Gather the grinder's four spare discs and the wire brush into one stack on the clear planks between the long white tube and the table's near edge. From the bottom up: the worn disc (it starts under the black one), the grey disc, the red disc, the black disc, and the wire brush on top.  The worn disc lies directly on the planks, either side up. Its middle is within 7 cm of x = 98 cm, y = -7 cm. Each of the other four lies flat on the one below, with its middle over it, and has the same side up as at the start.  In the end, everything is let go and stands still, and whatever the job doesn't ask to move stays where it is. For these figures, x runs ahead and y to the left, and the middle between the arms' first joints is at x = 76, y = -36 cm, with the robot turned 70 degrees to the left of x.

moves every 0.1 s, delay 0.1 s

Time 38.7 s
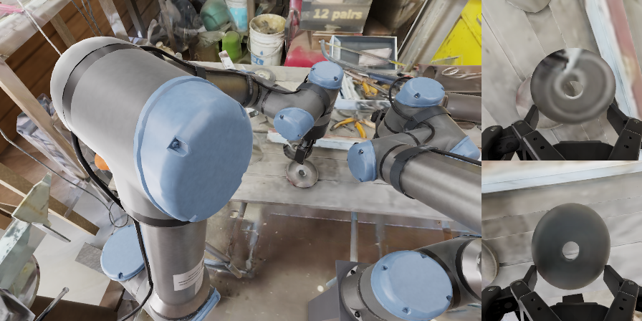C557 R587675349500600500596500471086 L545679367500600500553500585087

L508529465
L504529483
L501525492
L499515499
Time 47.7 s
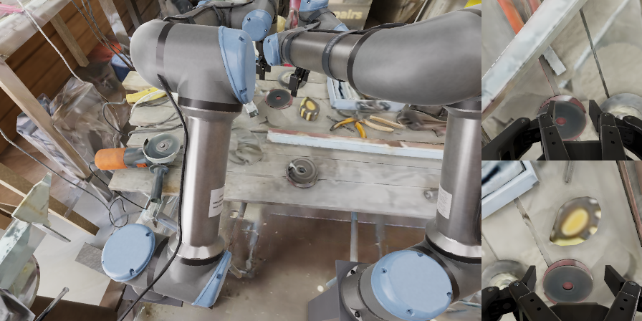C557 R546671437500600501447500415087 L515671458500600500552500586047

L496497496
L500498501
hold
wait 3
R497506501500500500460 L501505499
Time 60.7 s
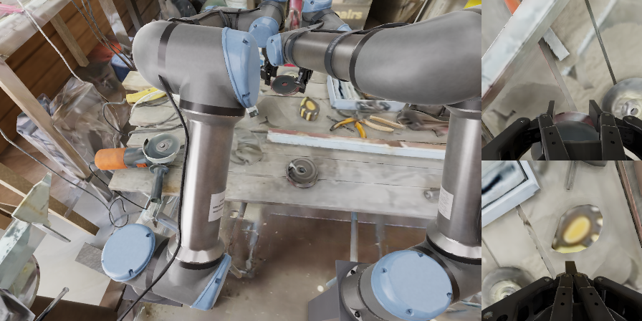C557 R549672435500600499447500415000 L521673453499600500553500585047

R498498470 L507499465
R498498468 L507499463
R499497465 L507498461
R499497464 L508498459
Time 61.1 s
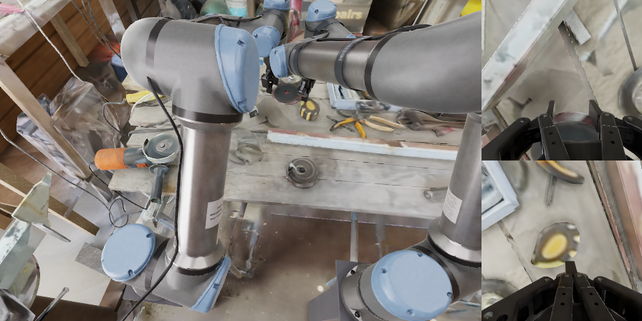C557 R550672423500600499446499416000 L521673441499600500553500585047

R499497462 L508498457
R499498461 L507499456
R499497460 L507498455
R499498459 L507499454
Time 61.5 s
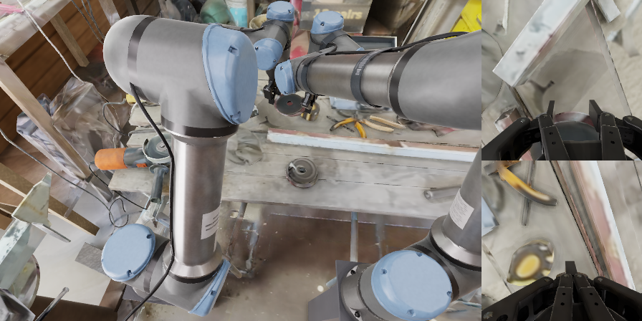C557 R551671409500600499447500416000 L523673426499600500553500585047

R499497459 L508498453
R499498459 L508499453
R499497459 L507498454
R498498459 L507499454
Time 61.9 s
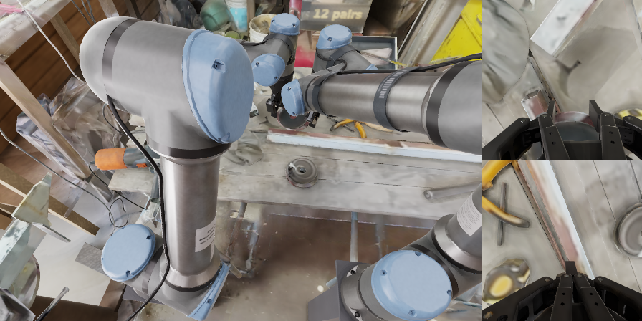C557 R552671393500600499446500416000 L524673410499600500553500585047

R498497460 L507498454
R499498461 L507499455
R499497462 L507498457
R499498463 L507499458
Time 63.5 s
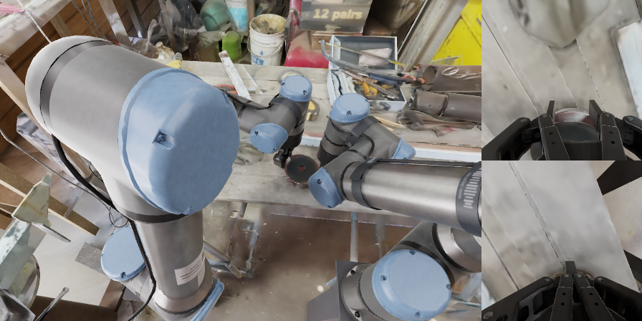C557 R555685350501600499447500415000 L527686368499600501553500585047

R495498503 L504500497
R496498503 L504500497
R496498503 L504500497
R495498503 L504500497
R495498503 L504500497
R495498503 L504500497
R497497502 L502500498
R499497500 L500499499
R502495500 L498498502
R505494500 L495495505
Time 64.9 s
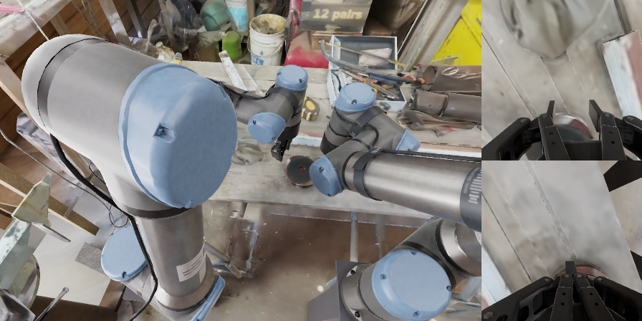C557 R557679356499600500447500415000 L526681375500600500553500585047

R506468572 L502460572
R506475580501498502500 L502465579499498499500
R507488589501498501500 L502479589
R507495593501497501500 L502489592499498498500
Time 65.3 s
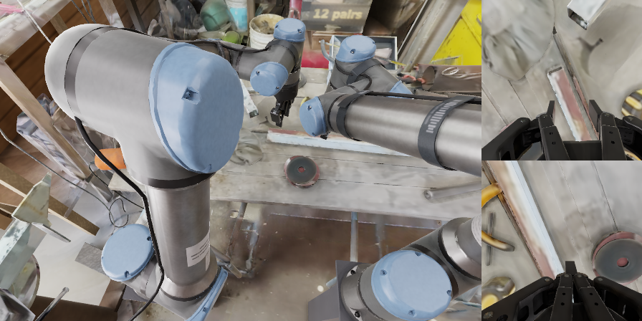C557 R559667383498600501449500414000 L527667402501600500551500586047

R507501596500497501500 L502499596499498498500
R507501597 L502500597499497498500
R507502596500498502500 L502501595
R507502593 L502501592499498499500
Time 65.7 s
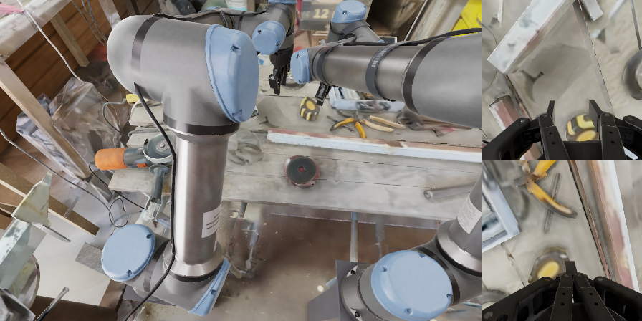C557 R561667419496600502452500413000 L527665437504600499548499588047

R506502586501498502500 L501501585
R506502580 L501502580499498499500
R505502567501498501500 L501504567499498499500
R505502558 L501505558
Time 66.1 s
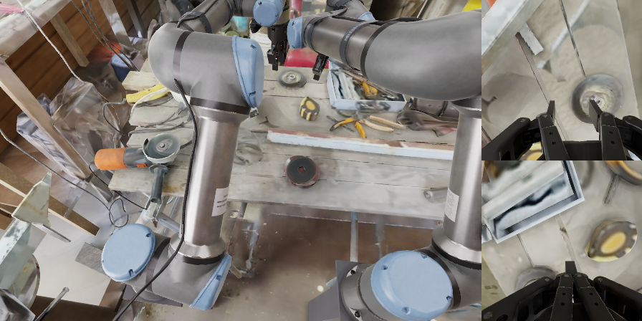C557 R563667451494600503453500412000 L528665468505600498546499589047

R503502539 L501509539
R502502528500499501500 L500512527
R501502511 L500510512
R501501505 L499505505
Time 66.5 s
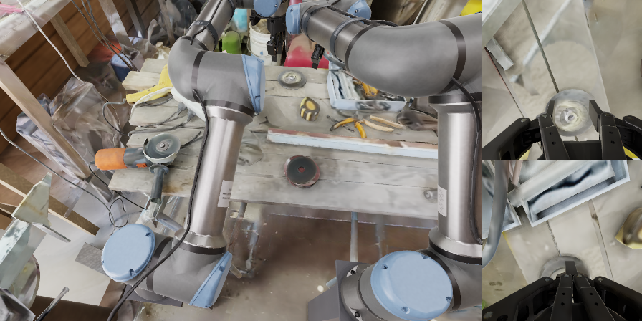C557 R564667466493600504455500411000 L528668483506600498545499589047

L500501500
hold
L500498501
hold
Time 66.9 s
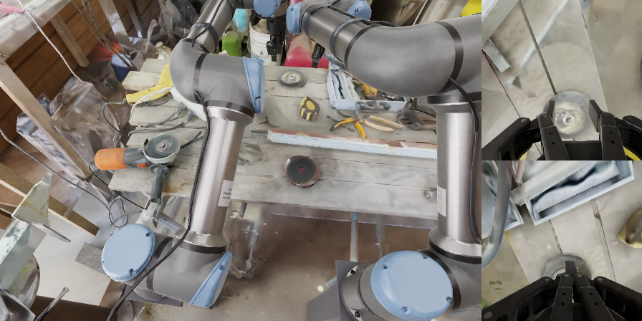C557 R564667466493600504455500411000 L528668483506600498545500589047

hold
R498507501 L502507499499500499512
R497513502 L504513499499500499512
R498526502 L504526499500500500511
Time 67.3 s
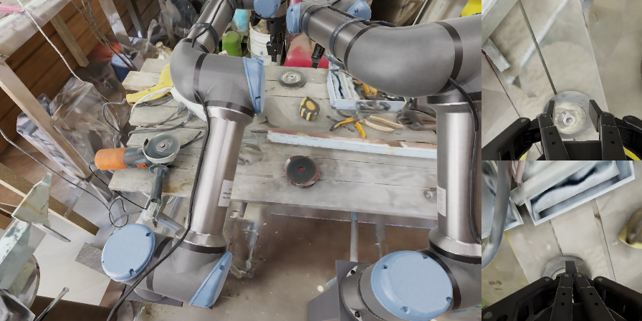C557 R564668466493600504455500411000 L529670483506600497545500589052

R499535501 L502535500
R500540500 L501541499
R499540500 L501539500
R499532499 L500532499
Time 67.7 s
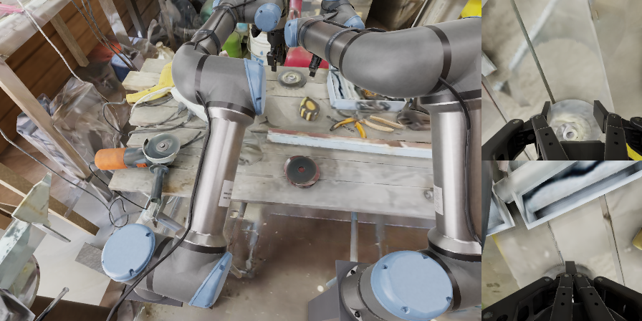C557 R563680466493600504455500411000 L529682483506600497546500589058

R500524499 L500524500
R500513499 L500513500
R500508500 L501508500
R499504500 L501504500
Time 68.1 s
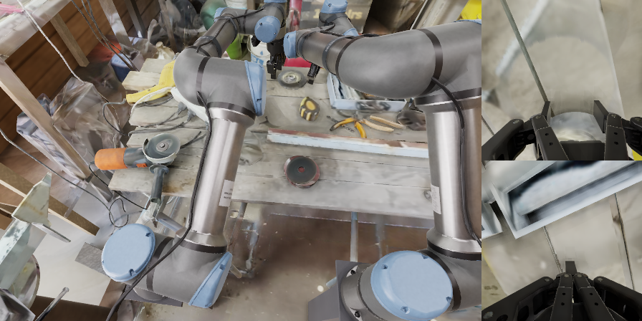C557 R564688466493600504455500411000 L529690483506600497546500589058

R499503500 L500503500
R499502500 L501503500
R499503500
R498502501 L502501499
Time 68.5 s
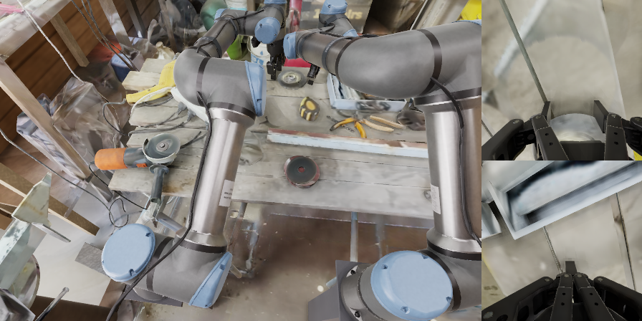C557 R564688466493600504455500411000 L529691483506600497546500589058

R496502502 L504500498
R495501502 L505500497
R494501502 L506499498
R495500502 L505498498
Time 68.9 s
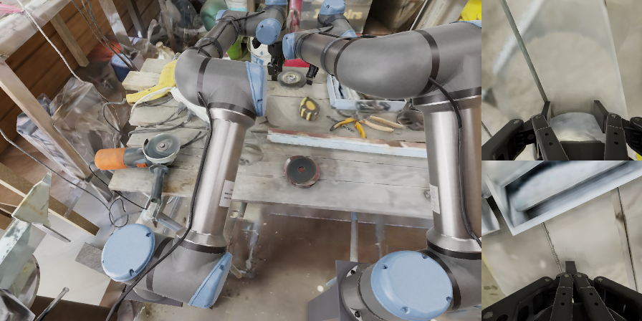C557 R562689467493600504455500411000 L530691482506600497546500589058

R496500502 L505498498
R497500501 L504498498
R497500501 L504498498
R497500501 L504498498
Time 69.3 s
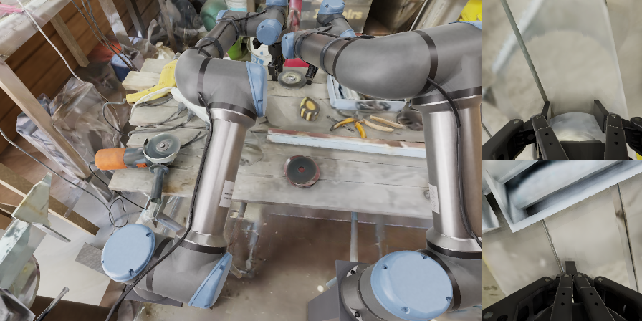C557 R562689467493600503455500411000 L530691482505600497545500589058

R497500501 L504498498
R497500501 L504498498
R497500501 L504498498
R497500501 L504498498
R497500501 L504498498
R497500501 L504498498
R497500501 L504498498
R497500501 L505498498500500499493
R496500501 L505498498500500499493
R496499501 L505497498500500499493
R495497501 L504494497
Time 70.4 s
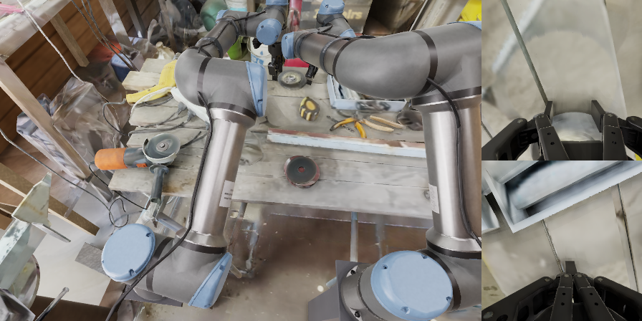C557 R562689467494600503455500411000 L530691483505600498545500589052

R496493501 L505491497
R496490502 L505488498
R496486503 L505488499
R495486503 L505487499
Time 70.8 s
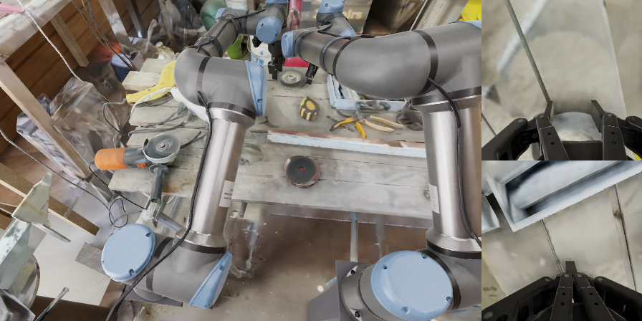C557 R562688467494600503455500411000 L530689482506600497545500589051

R496488502 L504489498
R496490502 L505490498
R496493502 L505493498
R496495502 L505495498
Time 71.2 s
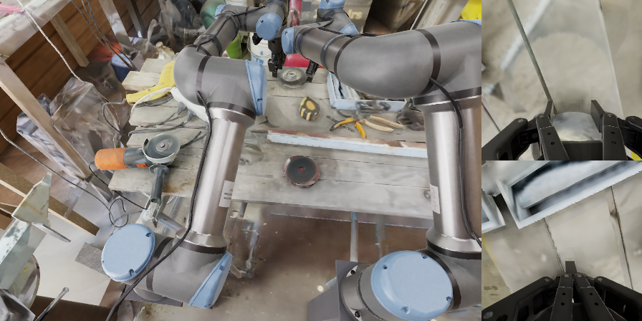C557 R562685467494600503455500411000 L530687482506600497545500589051

R496496502 L505496498
R496496502 L505496498
R496496502 L505496498
R496496502 L505496498
R496496502 L505496498
R496496502 L505496498
R495493502 L505493499
R495489501 L505490499
R495484501 L506485500
R495482501 L506483499
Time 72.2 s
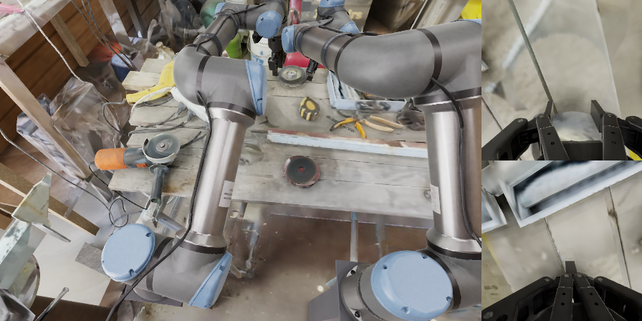C557 R562683467494600503455500411000 L530685482506600497545500589051

R495483501 L506482499
R495486501 L505486498
R495491501 L506489499
R495494501 L506493499
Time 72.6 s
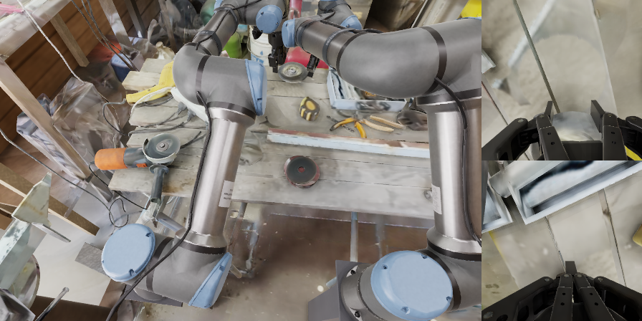C557 R562678467494600503454500411000 L530681482506600497545500589051

R495497501 L506495499
R495497501 L505498498
R495498501 L505497498
R495498501 L505497498
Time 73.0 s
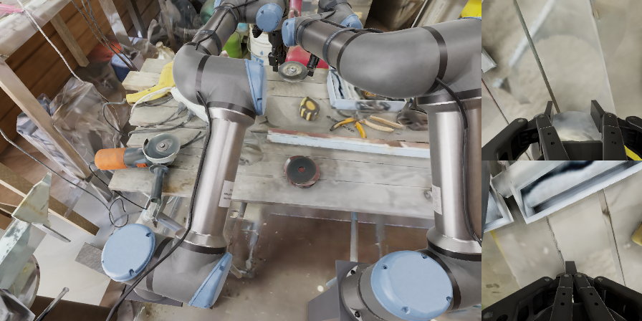C557 R562678467494600503454500411000 L530680483506600497545500589051

R495498501 L505496499
R495498501 L505496499
R495491497 L505490495
R494485494 L505485490
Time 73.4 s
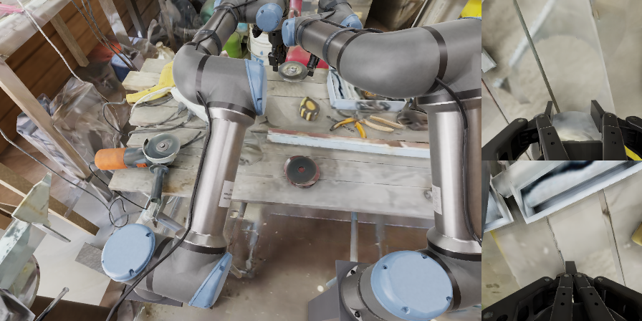C557 R562678467494600503454500411000 L530680482506600497545500589051

R494479484 L505479481
R494478477 L505477474
R494484467 L505483464
R493491462 L503489459
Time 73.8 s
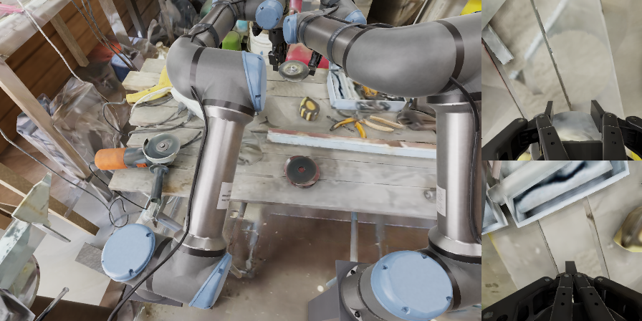C557 R561672460494600503454500411000 L530674476506600497545500589051

R493497453 L503495451
R493497449 L502495446
R493497443 L502496440
R493497440 L501495438
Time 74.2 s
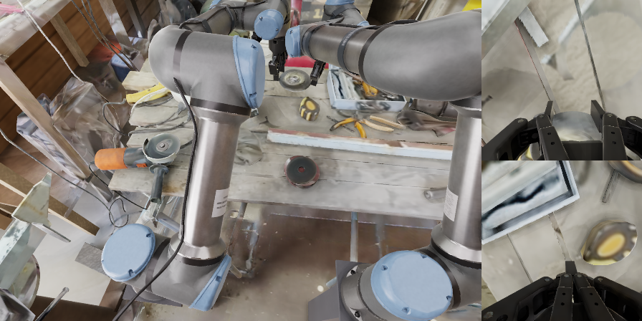C557 R561671442494600503455500411000 L529673458506600497545500589051

R494497435 L501496434
R494497434 L501496432
R494498431 L501496429
R494498431 L500496429
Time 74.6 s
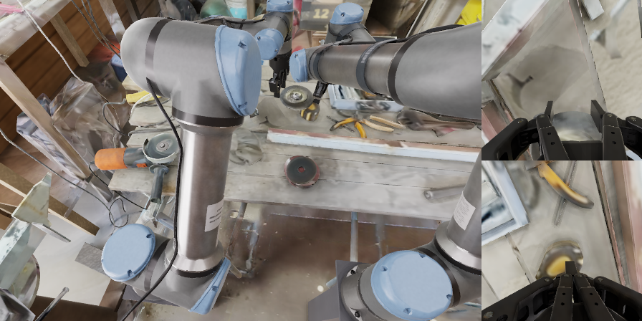C557 R559671418494600503455500411000 L528673434506600497545500589051

R494498431 L500496429
R494498432 L500496430
R494498433 L500497432
R494498435 L500497433
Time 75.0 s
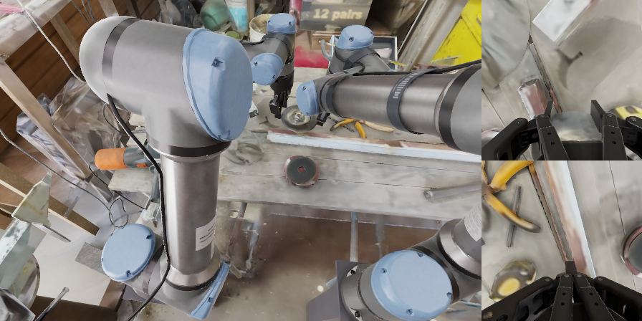C557 R558671392494600503455500411000 L527673408506600497545500589051

R494498439 L500497438
R495498442 L500497441
R495498448 L500497447
R495498452 L500497450
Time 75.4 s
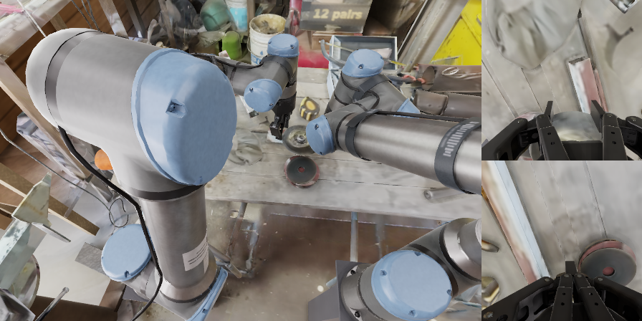C557 R557671369494600503455500411000 L526673386506600497545500589051

R496501460 L501500458
R496504465 L501503463
R497514475 L502513474
R497522482 L502521480
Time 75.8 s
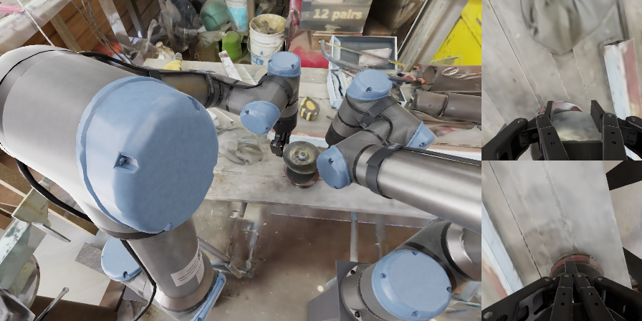C557 R557672354494600503455500411000 L525674371506600497545500589051

R498523492 L503523490
R497520497 L502520495
R498510501 L502510499
R497504501 L502504499
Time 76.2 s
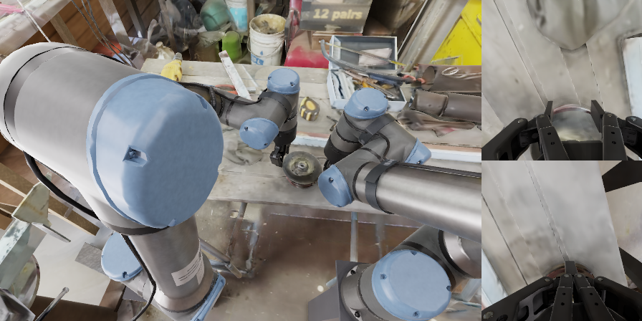C557 R557680351494600503455500411000 L525682367506600498545500589051

R498499501 L503499499
R498499501 L503499499
R498499501 L503499499
R498499501 L503499499
R498499501 L503499499
R498499501 L503499499
R498499501 L502500499
R498500501 L502501499
R498501501 L502502500
R499502501 L501502500
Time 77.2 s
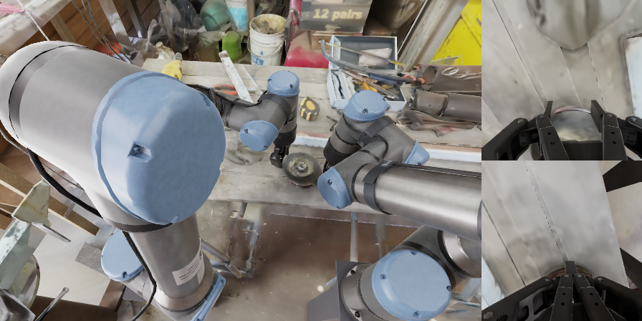C557 R557681351494600503455500411000 L525682367506600498545499589051

R502501499 L498501502
R505500498 L496500503
R506498497 L494498503
R505497497 L496496503
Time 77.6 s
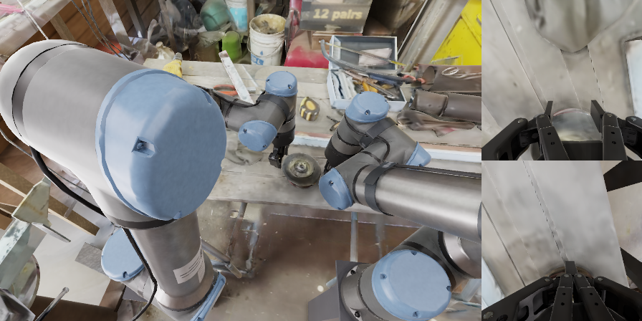C557 R557681350493600504455500411000 L524683367506600497545500589051

R503487497499500499500 L497485502500500501500
R503477498499500498500 L498475502501500502500
R503463499499500497500 L498461503502500503500
R503457499499500497500 L497456502502500503500
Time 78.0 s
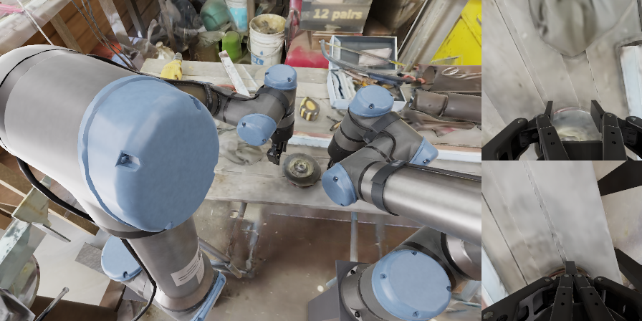C557 R559675349495600502455500411000 L523677368504600497545500589051

R503454499499500497500 L497453503502500503500
R503456499499500497500 L497454502502500502500
R503466499 L499464502
R502475499499500498500 L499473501501500501500
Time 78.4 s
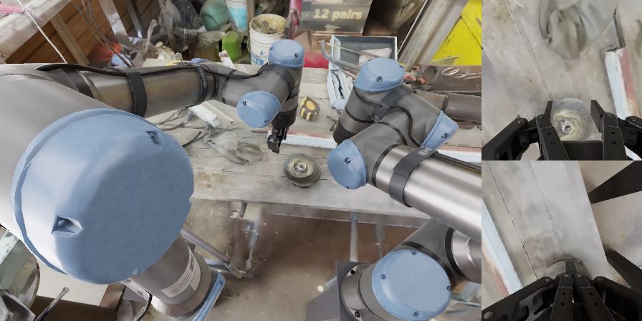C557 R560659349499600501455500411000 L521662369501600499545500589051

R501488500 L500487501
R500495500 L500493501
L501498501
L501498501
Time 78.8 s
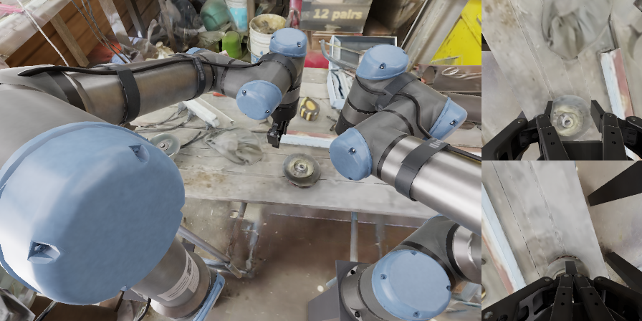C557 R560655349500600500455500411000 L521657369500600500545500589051

hold
hold
R500500500500500500540 L500500500500500500537
R500500500500500500540 L500500500500500500537
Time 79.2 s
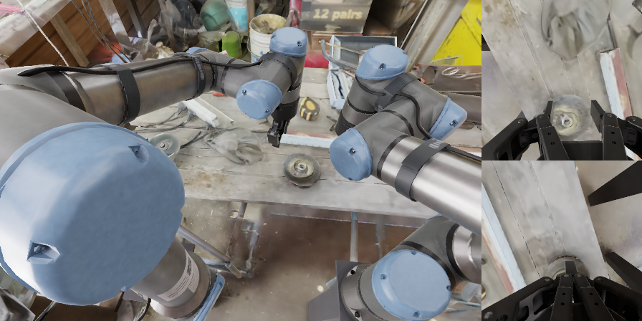C557 R560655349500600500455500411000 L521657369500600500545500589051

R500500500500500500540 L500500500500500500536
R500500500500500500540 L500500500500500500524
R500500500500500500540 L500500500500500500510
R500500500500500500540
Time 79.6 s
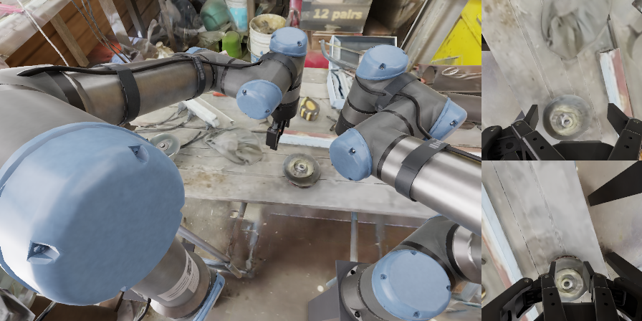C557 R560655349500600500455500411044 L521657369500600500545500589088

R500500500500500500537
R500500500500500500525
R500500500500500500512
hold
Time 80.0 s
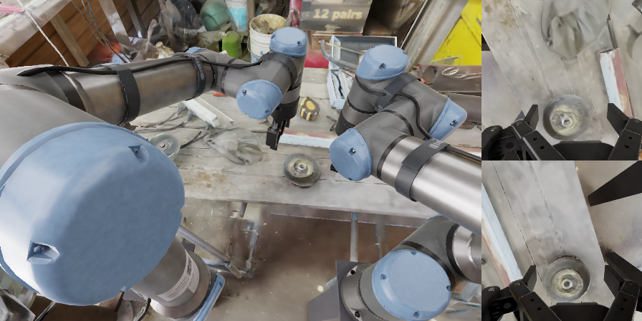C557 R560655349500600500455500411087 L521657369500600500545500589087

hold
hold
hold
hold
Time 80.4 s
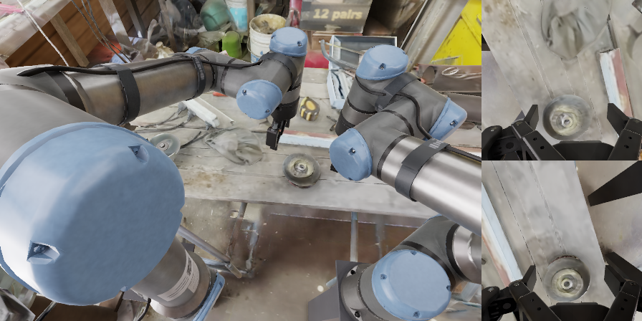C557 R560655349500600500455500411087 L521657369500600500545500589087

hold
hold
hold
hold
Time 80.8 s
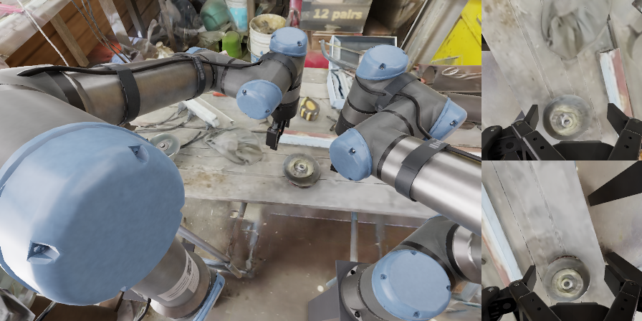C557 R560655349500600500455500411087 L521657369500600500545500589087

hold
hold
hold
hold
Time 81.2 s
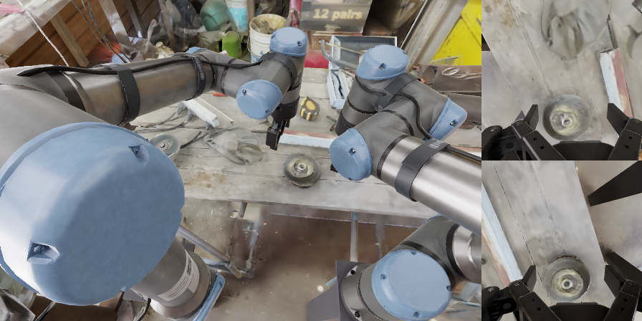C557 R560655349500600500455500411087 L521657369500600500545500589087

done
